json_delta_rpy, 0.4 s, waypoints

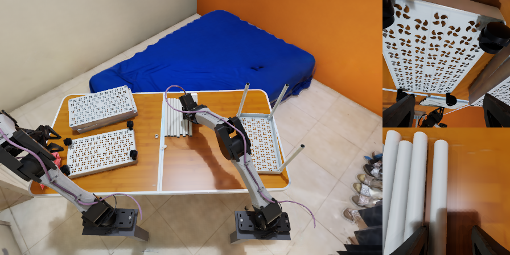R 554 -13 20, 65 5 -75, 8 -100 1, 38. L 277 555 150, 25 -43 -87, 87 49 1, 61. Camera -137 -37 947, 53 2 -85, 2 -100 -1

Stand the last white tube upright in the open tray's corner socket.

{"right": {"position": {"x": 1.8, "y": -7.1, "z": -5.4}, "rotation": {"roll": 0.6, "pitch": -0.9, "yaw": -0.1}}, "left": {"position": {"x": 0.2, "y": -0.2, "z": 0.2}, "rotation": {"roll": -0.1, "pitch": 0.0, "yaw": 0.0}}}
